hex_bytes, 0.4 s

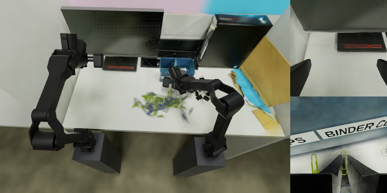R 211 814 568, 16 79 59, 97 -1 -25, 4. L -276 567 546, 1 67 74, 100 2 -4, 86. Camera 830, 0 86 51, 100 0 0

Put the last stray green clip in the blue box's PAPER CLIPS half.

82F80A78B800800800FFF800800800800800800004
